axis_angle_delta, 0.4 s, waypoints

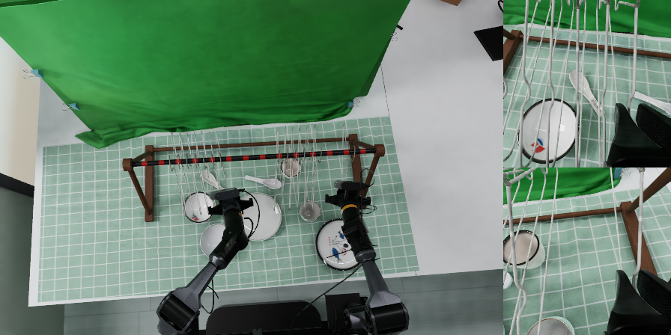R 417 -289 158, 70 -9 -71, -12 -99 1, 16. L 419 102 167, 70 10 -70, 14 -99 -1, 16. Camera 165 41 1524, 24 -2 -97, -7 -100 0

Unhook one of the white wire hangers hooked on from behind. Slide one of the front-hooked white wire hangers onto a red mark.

right position: 0.1 -0.1 -0.1; rotation: 0.01 -0.03 -1.00 0.5; gripper: 0.0
left position: 0.6 0.0 0.1; rotation: -0.07 -0.70 -0.71 1.5; gripper: 0.0
